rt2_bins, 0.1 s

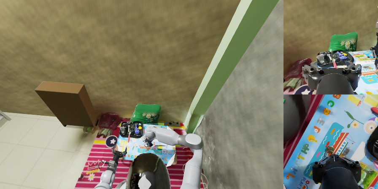R 466 -31 21, -1 0 -100, 85 53 -1, 2. L 417 223 124, 95 -12 -27, -13 -99 -2, 97. Camera -43 26 1274, 70 4 -71, 9 -100 3

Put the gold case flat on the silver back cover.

0 128 128 128 128 128 128 255 128 128 128 128 128 128 0
